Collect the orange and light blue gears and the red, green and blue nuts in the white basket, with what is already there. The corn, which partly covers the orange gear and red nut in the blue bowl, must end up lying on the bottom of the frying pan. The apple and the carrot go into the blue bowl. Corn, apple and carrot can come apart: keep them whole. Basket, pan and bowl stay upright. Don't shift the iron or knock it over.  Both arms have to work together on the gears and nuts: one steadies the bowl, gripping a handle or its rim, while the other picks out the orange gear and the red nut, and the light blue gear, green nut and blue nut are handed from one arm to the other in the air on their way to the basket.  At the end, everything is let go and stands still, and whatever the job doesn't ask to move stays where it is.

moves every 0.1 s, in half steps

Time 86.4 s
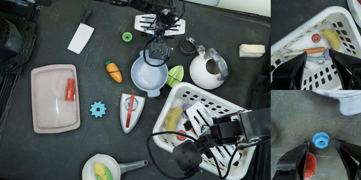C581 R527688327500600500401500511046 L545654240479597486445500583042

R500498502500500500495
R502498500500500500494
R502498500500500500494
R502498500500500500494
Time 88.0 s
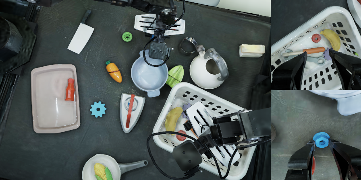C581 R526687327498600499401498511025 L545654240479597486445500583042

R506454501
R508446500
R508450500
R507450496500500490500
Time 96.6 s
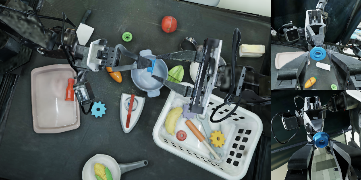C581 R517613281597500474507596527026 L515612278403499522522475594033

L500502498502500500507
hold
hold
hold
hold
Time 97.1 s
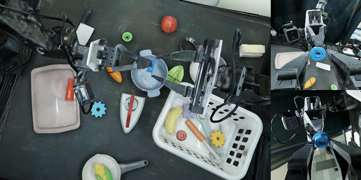C581 R517613281597500474507596527026 L515611278403499522522475594033

hold
R498500502500500500522
R498502500500500502522
R498502500500500502513
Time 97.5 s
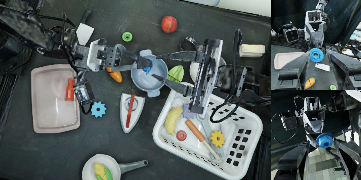C581 R517613281597501474507596527046 L515611278403498523522474594030

L500502500498500498507
hold
L500502498500500498507
R500500500
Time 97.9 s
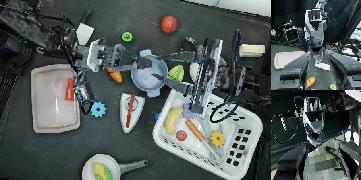C581 R517613281597501474507596527047 L516612279403499523522474594027

L500500500500500500507
hold
L500502500500500500507
hold
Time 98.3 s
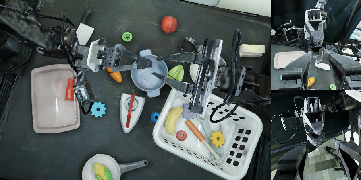C581 R517613281597501474506596527047 L516612279403499523522474594023

L500502500500500500507
hold
L500502500500500500507
hold
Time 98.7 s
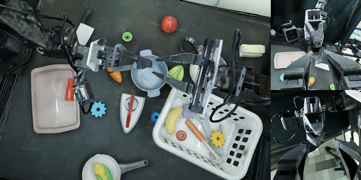C581 R517613281597501474506596527047 L516611279403499523522474594020

L500504498498500498507
hold
L500502500500500500507
hold
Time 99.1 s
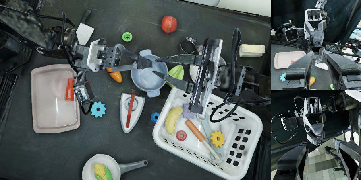C581 R517613281597501474507596527047 L516612279403499523523475594017

L500500498500500500507
hold
L500502498500500500507
hold
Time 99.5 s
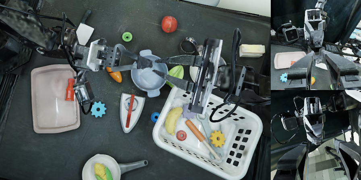C581 R517613281597501474507596527047 L516612279403499523523475594013

L500500498502498500507
hold
L500500500500500500507
hold
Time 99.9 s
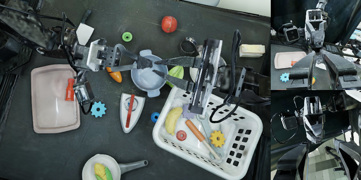C581 R517613281597501474507596527047 L515612278403499523522474594010

L501502504500500500507
hold
L502502502500500500507
hold
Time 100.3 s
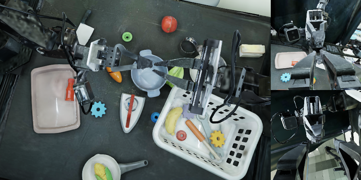C581 R517613281597501474507596527047 L515611278402499522521474594006

L501502504500502498507
hold
L500500502500500500507
hold
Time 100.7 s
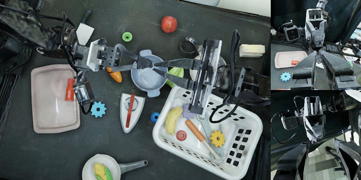C581 R517613281597501474507596527047 L515612278403500522522474594003

L500498500500500500507
hold
L500498502500500500507
hold
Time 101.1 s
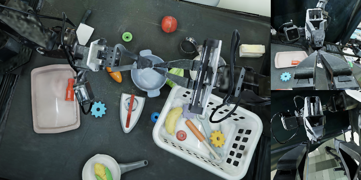C581 R517613281597501474507596527047 L515612278403500522522474594000

L500498500500500500507
hold
hold
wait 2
R488506501497502503495 L503498497500500502540
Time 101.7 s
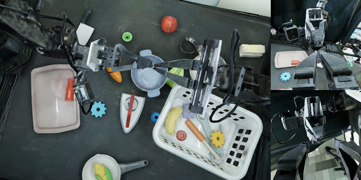C581 R517613281597501474506596527046 L515612278403500522522474594006

R478508501492502508495 L505498497500500502540
R467514501488502511494 L510498498500500500536
R469516501490502510500 L510504498500500500517
R478524493481504517500 L513510495500500498506
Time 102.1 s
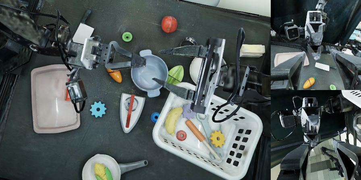C581 R513614281596504473502598520040 L517610279403498523523474594049

R489532486475506524500 L515510495
R492536483470506529500 L517510492
R494538483470506531500 L516508490
R498530484472502531500 L516512488
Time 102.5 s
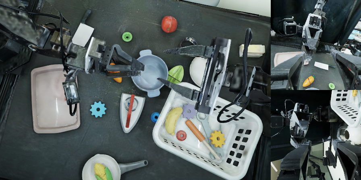C581 R512621279594516468484599502040 L519610279403498524523474594049

R498526484472502531500 L518512488
R499528486472498533500 L516512488
R501528487472496533500 L516512490
R503532487472494533500 L516514490
